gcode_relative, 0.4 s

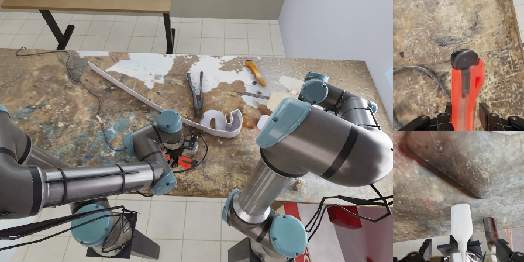R 323 -376 108, -64 18 -75, -27 -96 0, 88. L 294 73 55, 0 -1 -100, -97 24 0, 41. Camera -108 -26 993, 50 2 -86, 5 -100 0

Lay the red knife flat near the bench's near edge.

T1 G91 G1 X0.0 Y0.0 Z0.0 A0.0 B0.0 C0.0 S87.5
T2 G91 G1 X-29.0 Y-21.7 Z-0.7 A0.0 B0.0 C0.7 S0.9
